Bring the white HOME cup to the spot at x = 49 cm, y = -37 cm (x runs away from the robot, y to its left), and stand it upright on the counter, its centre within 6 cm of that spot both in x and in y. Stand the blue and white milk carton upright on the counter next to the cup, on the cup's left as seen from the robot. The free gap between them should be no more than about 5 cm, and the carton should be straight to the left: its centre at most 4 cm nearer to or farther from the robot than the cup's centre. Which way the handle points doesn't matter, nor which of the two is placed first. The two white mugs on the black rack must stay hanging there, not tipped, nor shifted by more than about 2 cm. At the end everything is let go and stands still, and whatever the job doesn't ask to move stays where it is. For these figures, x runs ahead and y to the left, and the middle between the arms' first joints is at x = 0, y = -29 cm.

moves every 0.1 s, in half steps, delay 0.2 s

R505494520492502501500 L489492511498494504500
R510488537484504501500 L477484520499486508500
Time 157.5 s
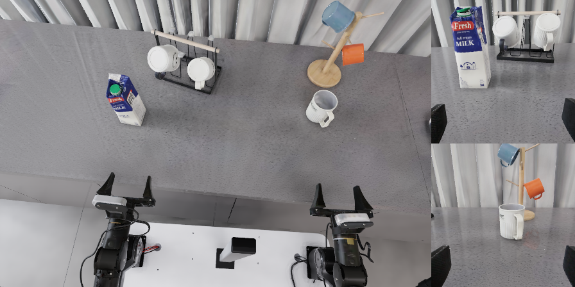C566 R587690303505500600600501495100 L442696312508508599600499492100

R512474561478504501500 L462472535497480514500
R515450575480504499500 L453458545497476518500
R513442571486504499500 L457454543501478518500
R511446573486502501500 L453454547499482518500
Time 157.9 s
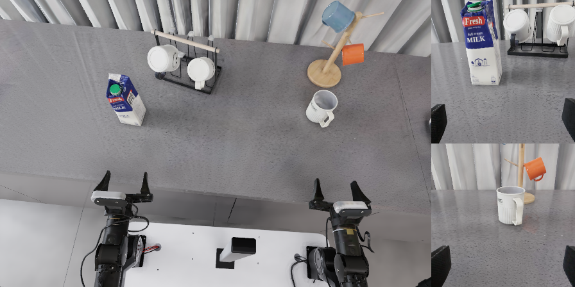C566 R588694309506515599600502494100 L437696315499513599600504500100

R509452578482502501500 L447456552497482518500
R509454580482502501500 L444458556495484518500
R510460584478502501500 L456462559499490514500
R508468558486502499500 L473472546500504504500
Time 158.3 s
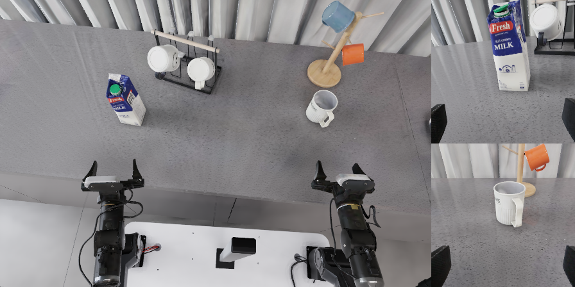C566 R589689320507529595600502493100 L429691323485517597598515513100

R508468560484500499500 L481478553500516498500
R508472558484500499500 L487482553498522494500
R511466573482500501500 L502490556495532488500
R511472581476500502500 L516496555497536480500
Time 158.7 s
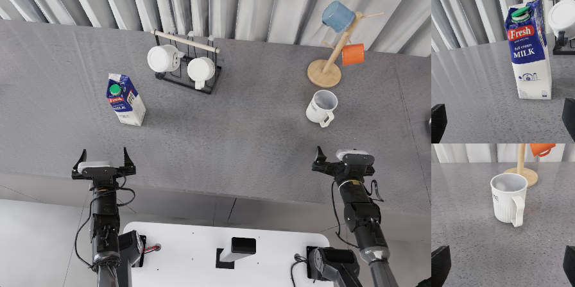C566 R590689331507544590600502492100 L422688330481517597596522515100

R513470573480500501500 L513494543499526480500
R515472573478500499500 L500492536501518478500
R517474577476502500500 L488492535500514476500
R517472569480502499500 L486490531501512478500
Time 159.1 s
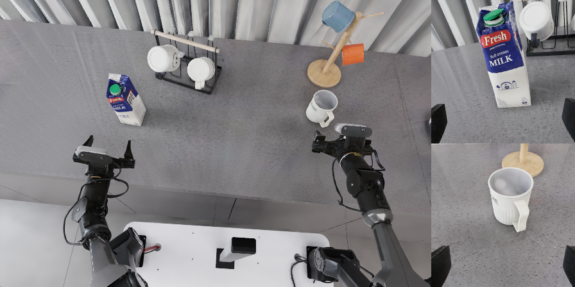C566 R591690343505559581600502492100 L426690338503523597599515493100

R518474559482502499500 L483488523503508482500
R519472549486502499500 L483486517503502486500
R519468541490502499500 L481486513503498488500
R516464531494502498500 L479484511503494488500
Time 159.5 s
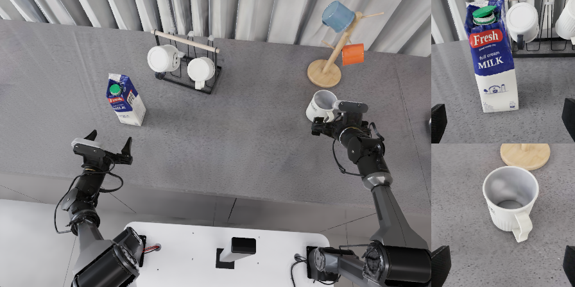C566 R593692355505571570600502491100 L426691342516525595598506482100

R514460523496502498500 L479484511503494490500
R513456511 L481484509503492492500
R513456507502502498500 L481484509506490494500
R513454507502502498500 L480482507506490494500
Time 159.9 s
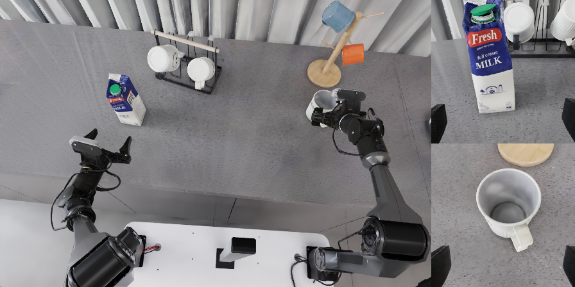C566 R594694362504577563600502491100 L426692343520525595598502478100

R513454509 L480482507506490494500
R513454507502502496500 L480480507506490496500
R513454507 L482482507506488496500
R510450503504502498500 L482484507506490496500
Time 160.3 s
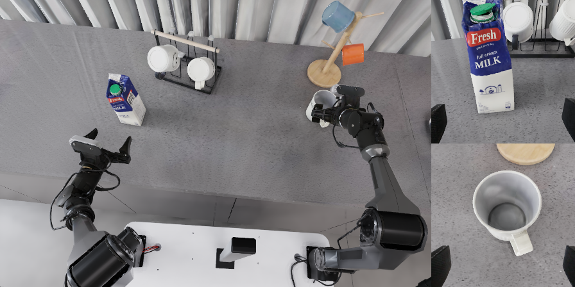C566 R595695364504580560600502491100 L426692343521525594597502478100

R508448497506502498500 L486490505504492496500
R508446493508502497500 L492494503
R507446491508502497500 L496498500
R507446491510502497500
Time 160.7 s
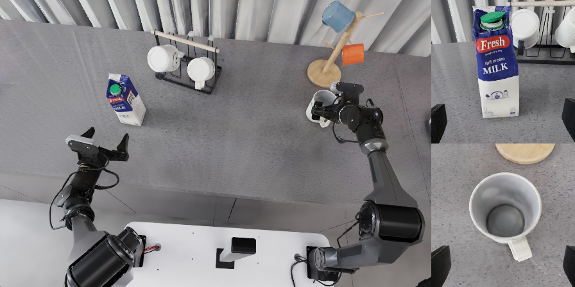C566 R595696366505581558600501490100 L424690344518523596598500481100

R507446491510502497500
R507452491510502497500
R504462494508500497500
R502480496
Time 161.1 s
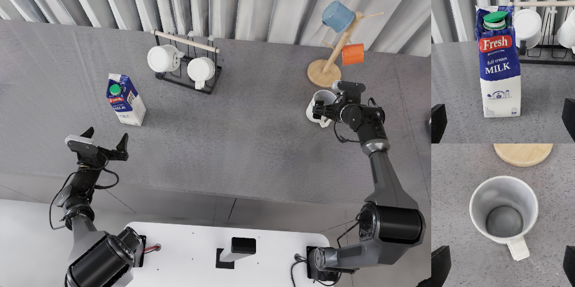C566 R596693366505581559599501490100 L423690344517523596598500482100

R500492498
hold
hold
hold
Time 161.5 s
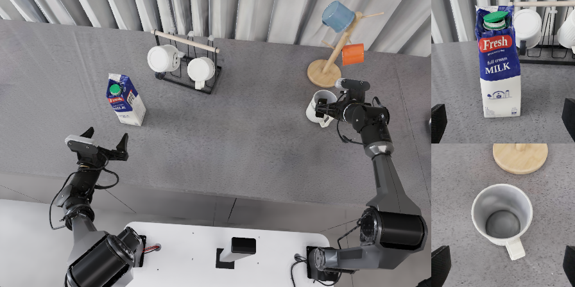C566 R596690365506579561599501489100 L423690344517523596598500482100

R501512514 L503502522
R500526526 L507504542500498502500
R499540540 L508510566
R497550550 L507516580
R497540540 L504514562498496502500
R495540540500498500500 L508512564
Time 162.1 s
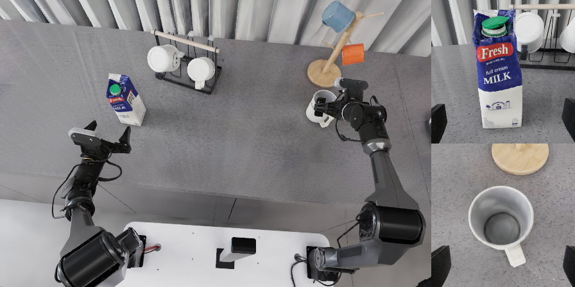C566 R597693368506579561599500489100 L425690351517522596599499483100

R495542544 L513510569
R495546548 L517506575
R495548546 L517502573502502506500
R497542542 L518498565502504506500
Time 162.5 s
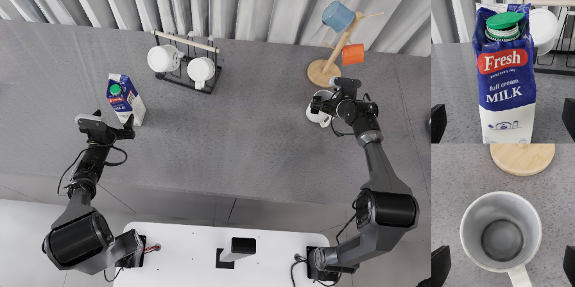C566 R597700374506580560599500489100 L425693363514524596599498486100

R496532536 L518494555502504506500
R496520526 L516490537504506506500
R493512520 L518488527505506508500
R493510518 L518484523507508508500
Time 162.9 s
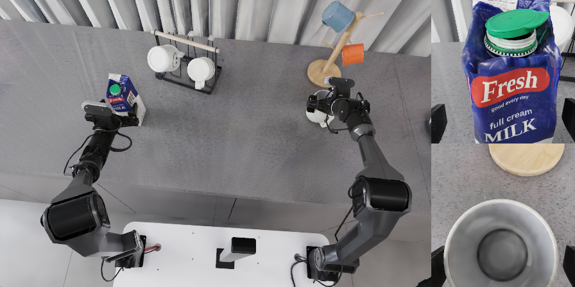C566 R597708380506581559599500489100 L426696374512526596599497488100

R493504514 L517482515507508508500
R493502511 L516480507507508508500
R493498509504498500460 L516480501507508508460
R493496509504498500460 L516480499507508508460
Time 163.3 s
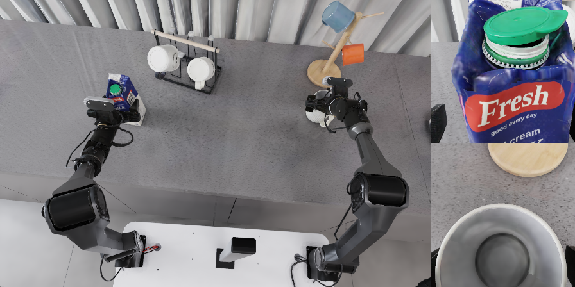C566 R597710381506581559599500489100 L426697377512527596599497488100

R492496507504498500473 L516478499507508508462
R494496506504498500479 L514478499507508508481
R494494504504498500479 L514478499507506508483
R496490502502498502479 L510476499506506506483
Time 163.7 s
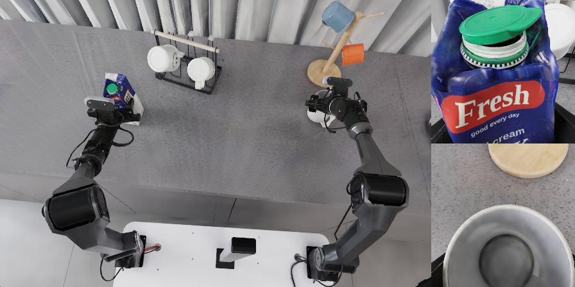C566 R597710382506580559599500490079 L426697378512527596599497488065

R496482502 L508472497506504504483
R498472500 L504472498
R498470500 L502474500
R500470496 L500478500
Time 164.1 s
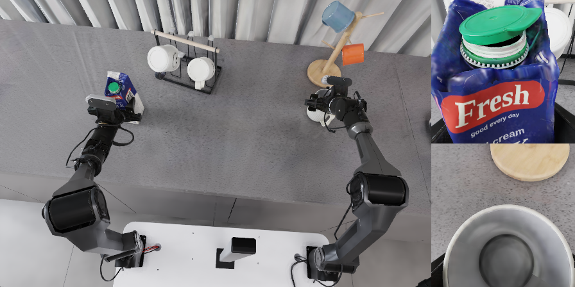C566 R597709383506580560600500490079 L428694378514525596599501485065

R500476496 L498486500
R500482496 L498492498
R500484496 L498496498
R500484496 L498496498
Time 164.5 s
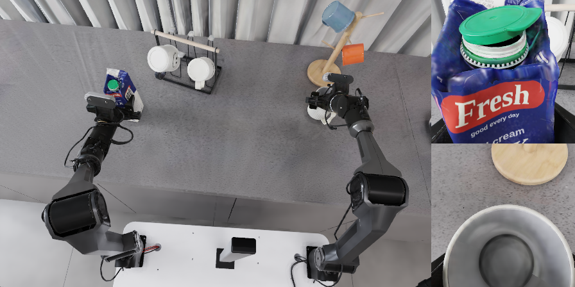C566 R597707383506580560600500490079 L428691378515524596599502484065

R500484496 L498496498
R500486498 L498496498
R500490498
R502494500
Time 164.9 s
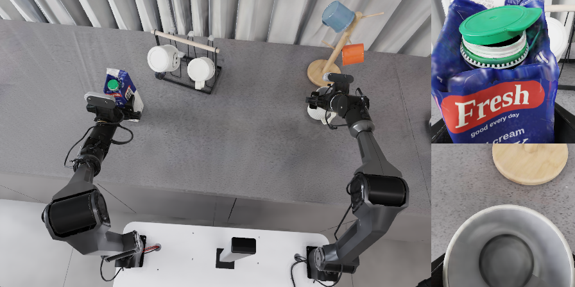C566 R597706383505580560600501491079 L428691378515524596599501484065

hold
hold
hold
hold
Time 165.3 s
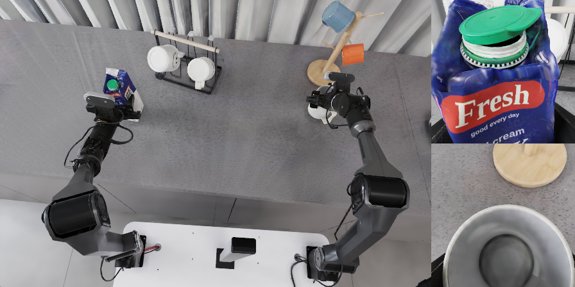C566 R597705383505580560600501491079 L428691378515524596599501485065

hold
R482500499500492500490 L523500488500502500490
R464500498500484498490 L549500477500504500490
R446500496500476498490 L570502465498506500490
R435502494500472500490 L578508461498508500490
R437508494498474500490 L568510463498506500490
R437510492498474500490 L568510463498506500490
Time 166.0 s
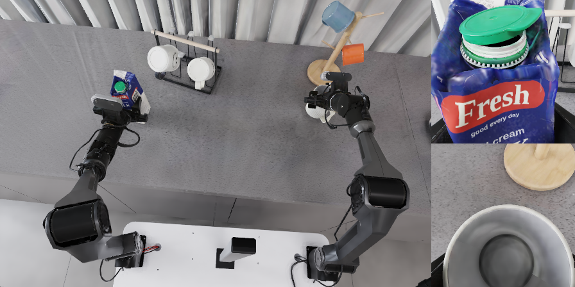C566 R593704383501579561600500499079 L436689374517523596598500482065

R433512490498472500490 L572512463498506500490
R437512490496474500490 L566512468496506502490
R433512490496474502490 L568512471496506502490
R431510489496472502490 L574512473496508502490
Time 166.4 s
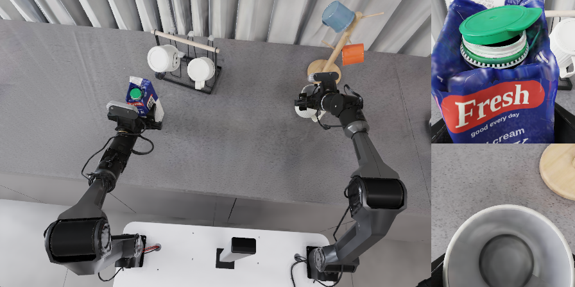C566 R583703383492579561599500514079 L448689368521523595598500478065

R435510490498474502490 L571514475498508502490
R433510490498472502490 L575514483498508502490
R429510491496470502490 L579514489498508504490
R433510492496474502490 L574512495498508504490
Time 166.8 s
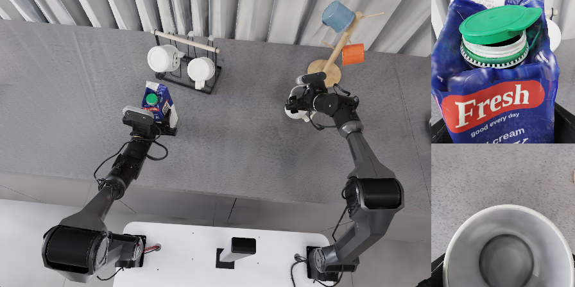C566 R573703382483579559596499529079 L460689364525524594597499475065

R431512493496472502490 L577512507500508506490
R427516493494472502490 L583510517500510506490
R433518492494474502490 L577508517502510506490
R431518491492474505490 L576504525504508506490
